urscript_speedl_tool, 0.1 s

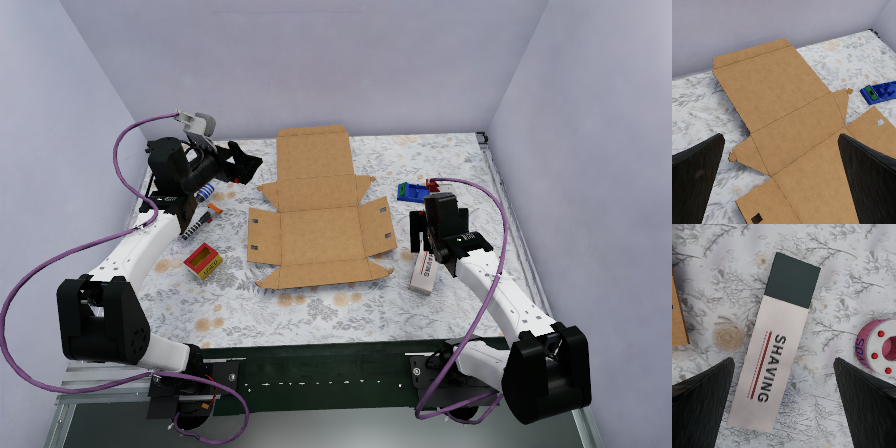R 247 795 446, 16 72 68, 98 -16 -5, 80. L -225 646 592, 53 14 84, 84 -23 -49, 91. Camera 913, 0 85 53, 100 1 0

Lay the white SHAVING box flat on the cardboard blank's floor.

speedl(in_tool([-0.185, 0.012, -0.032, -0.21, 0.21, 0.56]), a=5) # right
rq_move(32) # right
speedl(in_tool([0.000, 0.000, 0.000, 0.00, 0.00, 0.00]), a=5) # left
rq_move(0) # left
